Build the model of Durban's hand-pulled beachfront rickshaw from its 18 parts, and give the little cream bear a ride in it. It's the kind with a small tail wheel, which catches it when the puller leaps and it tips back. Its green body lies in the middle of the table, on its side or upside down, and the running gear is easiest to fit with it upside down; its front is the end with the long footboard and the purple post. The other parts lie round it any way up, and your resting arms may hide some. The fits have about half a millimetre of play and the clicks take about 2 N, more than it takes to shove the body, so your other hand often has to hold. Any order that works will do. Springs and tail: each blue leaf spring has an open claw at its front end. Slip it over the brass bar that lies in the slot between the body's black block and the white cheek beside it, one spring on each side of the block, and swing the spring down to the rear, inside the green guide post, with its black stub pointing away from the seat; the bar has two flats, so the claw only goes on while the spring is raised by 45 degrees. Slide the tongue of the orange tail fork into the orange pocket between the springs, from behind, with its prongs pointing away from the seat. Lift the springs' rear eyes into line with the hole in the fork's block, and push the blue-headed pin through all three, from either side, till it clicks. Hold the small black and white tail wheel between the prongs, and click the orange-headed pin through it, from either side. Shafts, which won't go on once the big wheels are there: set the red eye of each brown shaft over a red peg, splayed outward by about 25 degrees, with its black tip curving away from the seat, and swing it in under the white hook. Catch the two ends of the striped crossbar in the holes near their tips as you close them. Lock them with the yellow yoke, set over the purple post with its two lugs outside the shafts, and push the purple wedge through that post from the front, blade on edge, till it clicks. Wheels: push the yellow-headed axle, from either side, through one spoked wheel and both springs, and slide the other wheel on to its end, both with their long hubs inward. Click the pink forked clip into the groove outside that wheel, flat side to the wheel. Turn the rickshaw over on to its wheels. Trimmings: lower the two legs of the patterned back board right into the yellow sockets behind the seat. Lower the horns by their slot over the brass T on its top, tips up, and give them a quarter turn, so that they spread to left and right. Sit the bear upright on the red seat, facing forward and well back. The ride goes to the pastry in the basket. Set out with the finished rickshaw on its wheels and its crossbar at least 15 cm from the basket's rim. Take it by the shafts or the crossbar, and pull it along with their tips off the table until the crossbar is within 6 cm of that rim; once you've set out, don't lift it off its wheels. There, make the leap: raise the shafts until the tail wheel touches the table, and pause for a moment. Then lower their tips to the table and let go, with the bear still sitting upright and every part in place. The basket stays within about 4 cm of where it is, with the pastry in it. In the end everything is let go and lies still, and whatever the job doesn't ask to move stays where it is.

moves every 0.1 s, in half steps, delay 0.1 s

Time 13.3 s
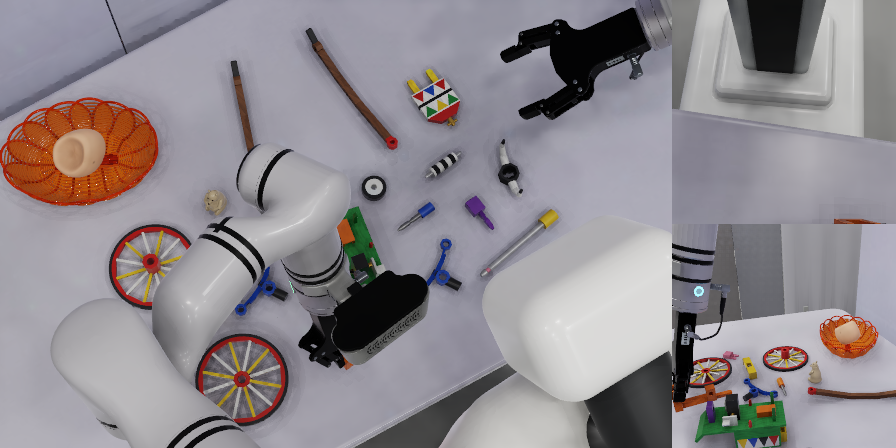C570 R552759380415548479477502597064e619715345 L507785313516596479420500440021e465696289

L496428555503446515490
L490448568503426518490
L485466570504412521490
L482480571506406522490
L485482570508408518490e520502516
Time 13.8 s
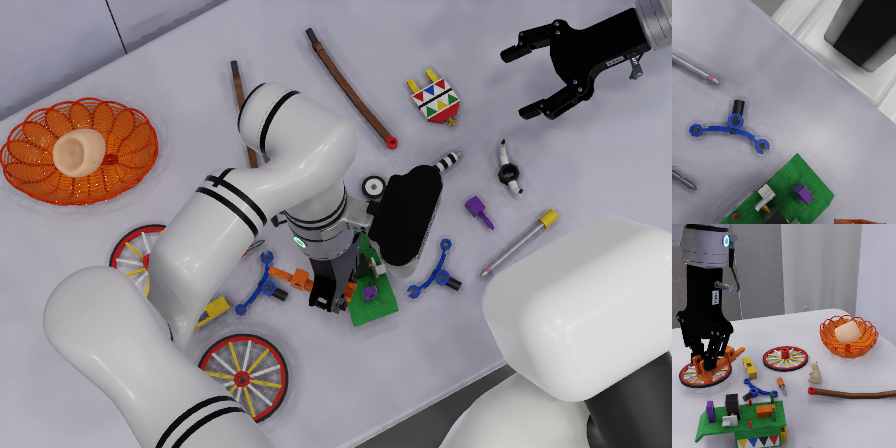C570 R552759380415548479477502597064e619715345 L505772327511599489472492404021e466688294

L486486573511408513490e521508512
L485490570510406510490
L487492571511406509490
L488494572513406505490
L488498572515406502490
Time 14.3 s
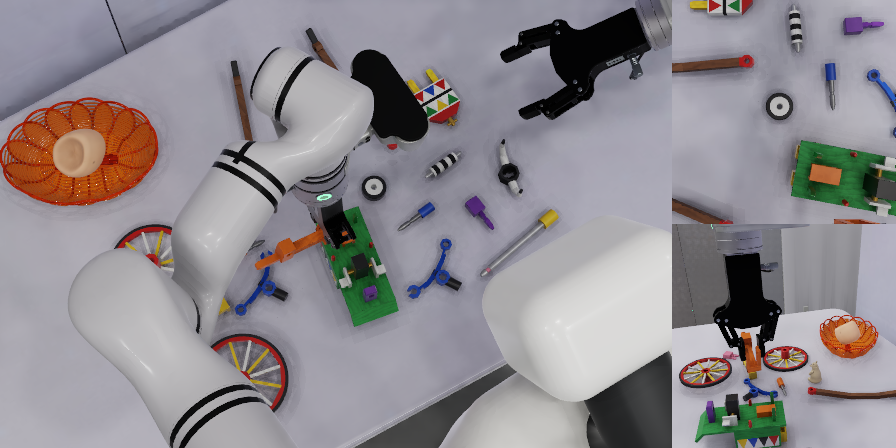C570 R552759380415548479477502597064e619715345 L501769345503600503559501419021e471688297

L487500571516406500490
L488504572518406497490
L490506573519406495490e540522511
L489512570520408493490e542526511
L491518567522408490490
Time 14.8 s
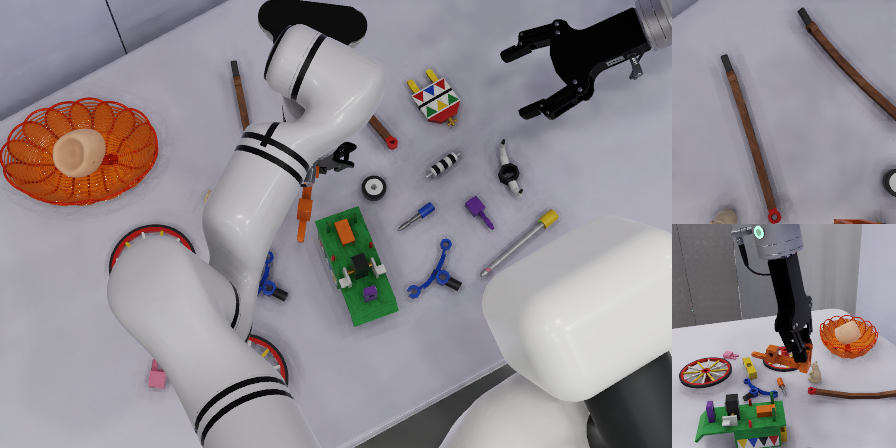C570 R552759380415548479477502597064e619715345 L497770364495598518600506497021e478691301

L498540555516440493490
L507560543507474495490
L514560524502492497490
L513548514
L509524505
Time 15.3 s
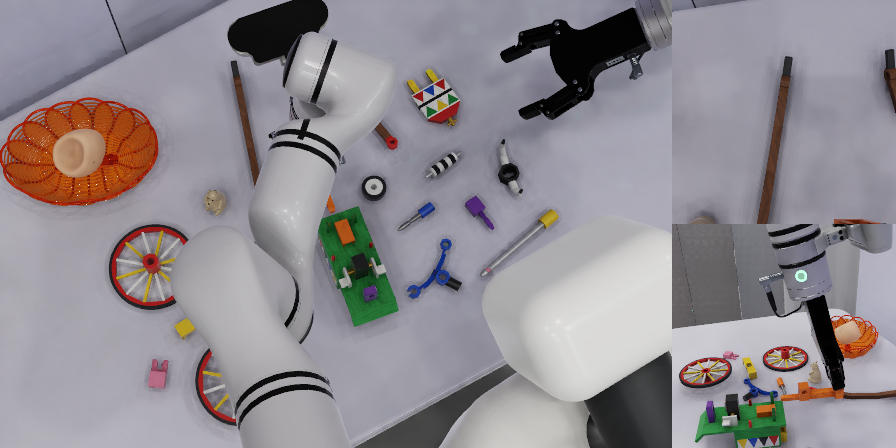C570 R552759380415548479477502597064e619715345 L496782374491597524594500535021e488695303

L507506504
L502500504
hold
hold
hold
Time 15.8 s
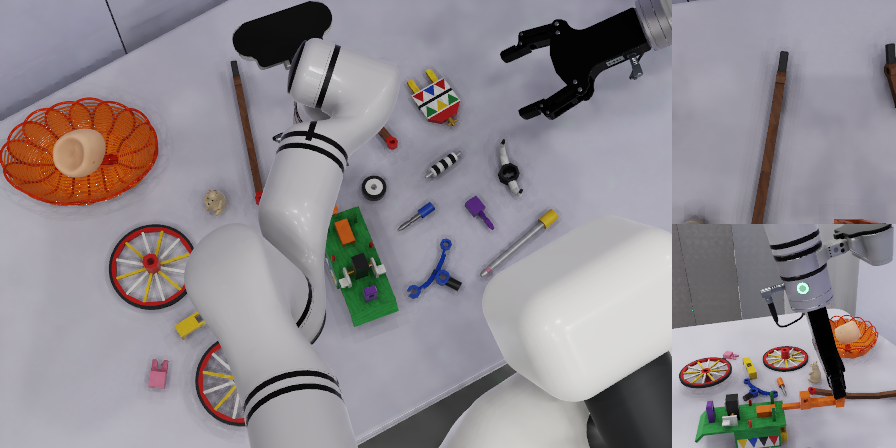C570 R552759380415548479477502597064e619715345 L496784375491597524594500535021e491696303

L503502499
L504508498
L504508493
L503504490
L500502488
L496500491
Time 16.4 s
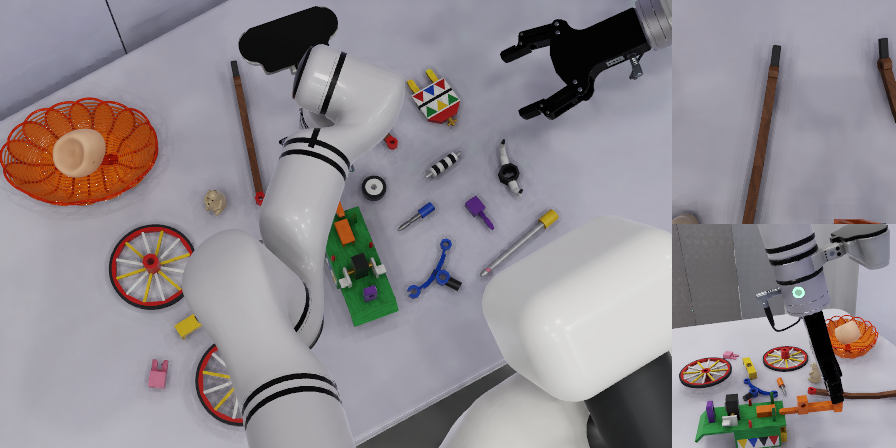C570 R552759380415548479477502597064e619715345 L498785374492597524594499534021e490697303

L495500493
L498500492e481496496
L496502491e479494497
L497500494
L500498493
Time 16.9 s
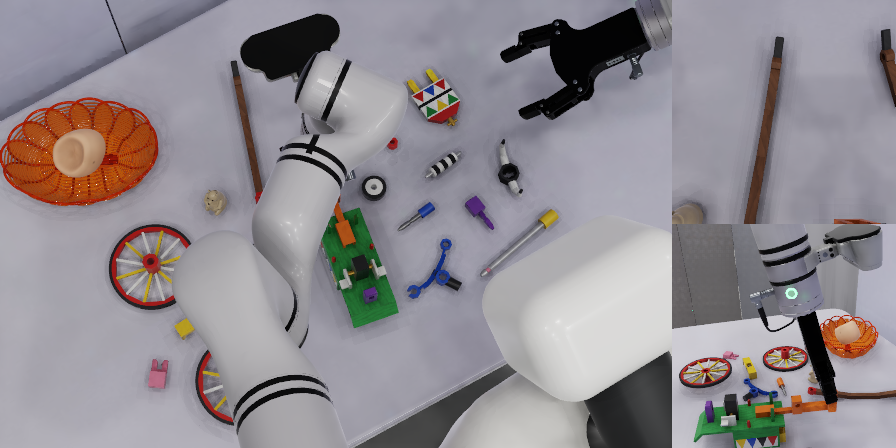C570 R552759380415548479477502597064e619715345 L498785372492597524594499534021e487697302

L502500489
L499502486
L496502486
L496500486
L498500487e480496495
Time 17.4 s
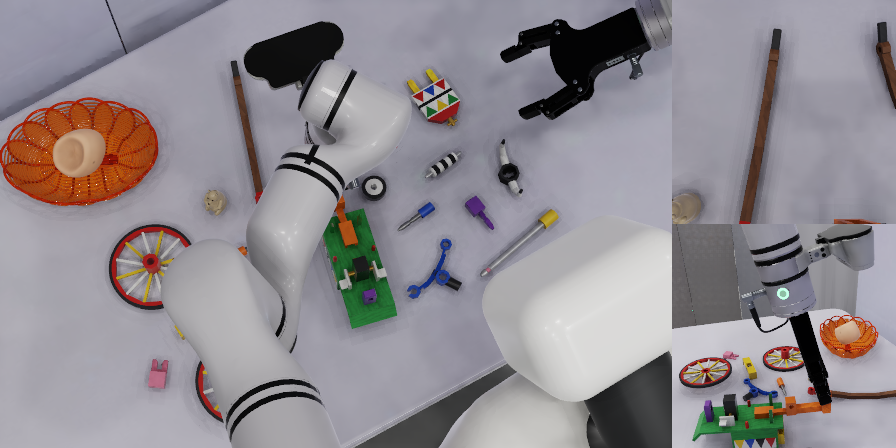C570 R552759380415548479477502597064e619715345 L500785369492597524594499534021e485698301

L499502486e481494496
L500500488
L499500490
L497500489
L496500491
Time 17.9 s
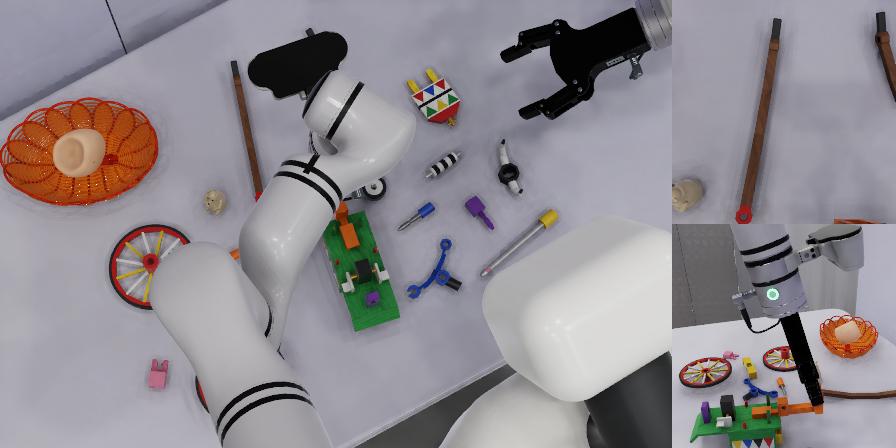C570 R552759380415548479477502597064e619715345 L501785367492597524594499534021e483697300

L498500492
L496500495
L495500497
L495500497
L497500498
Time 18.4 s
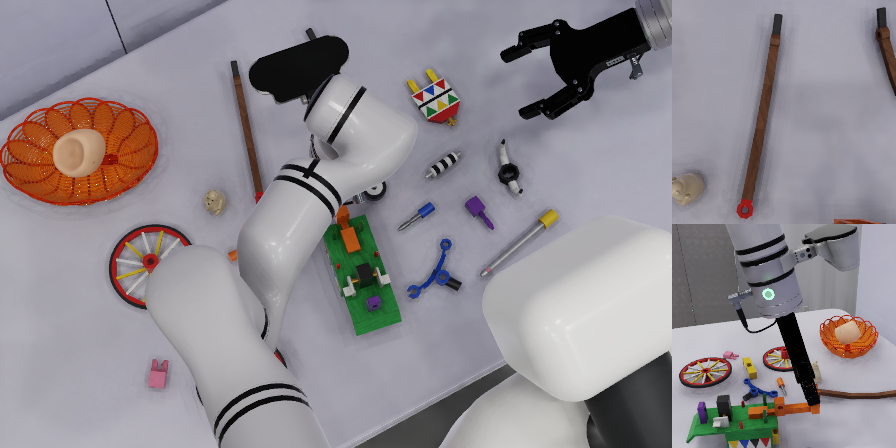C570 R552759380415548479477502597064e619715345 L501785366492597524594499534021e482698299

hold
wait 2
L500500496502502501490
L504500493
L505500491502504501490
L505500491
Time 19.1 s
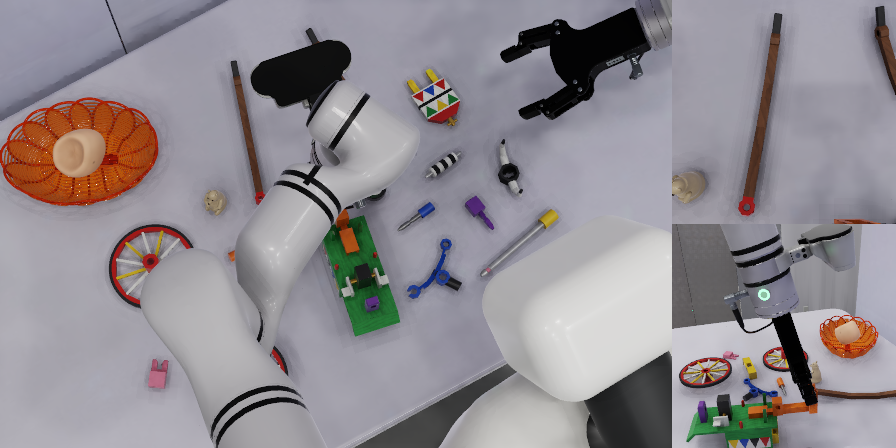C570 R552759380415548479477502597064e619715345 L501785365492596525594499533021e481698299

L506500490502502501490
L506500490502504501490
L504500493e489494498
Le493492500
hold
